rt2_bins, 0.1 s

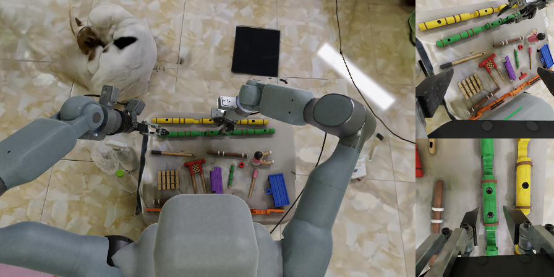R 502 -59 46, -1 34 -94, 100 2 0, 32. L 405 153 278, 18 -50 -85, -35 -84 42, 101. Camera -4 -2 1285, 35 -1 -94, -1 -100 0

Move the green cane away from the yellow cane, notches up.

0 128 129 125 128 127 128 187 128 128 128 128 128 128 0
